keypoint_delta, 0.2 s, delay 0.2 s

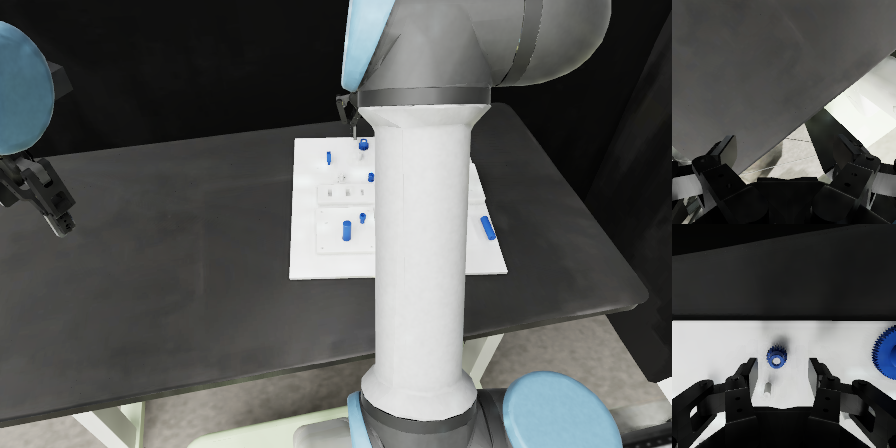R 66 651 839, 0 100 -1, 100 0 3, 46. L -338 401 371, -1 100 0, 87 1 -49, 85. Camera 703, 0 75 66, 100 0 0

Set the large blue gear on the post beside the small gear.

R500495501504499502495499502 L500500500
